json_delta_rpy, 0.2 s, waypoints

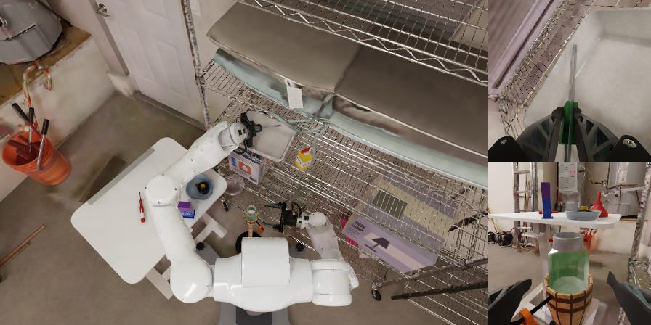R 358 -47 -61, 19 98 -12, 98 -19 0, 87. L 651 9 263, 60 -44 -67, -79 -20 -58, 15. Camera -100 42 1297, 49 1 -87, 1 -100 -1

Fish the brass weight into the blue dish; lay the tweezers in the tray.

{"right": {"position": {"x": 0.1, "y": 0.1, "z": -0.1}}, "left": {"position": {"x": -1.2, "y": 0.5, "z": -12.4}, "rotation": {"roll": 0.1, "pitch": 0.1, "yaw": 0.0}, "grip": 0.00}}
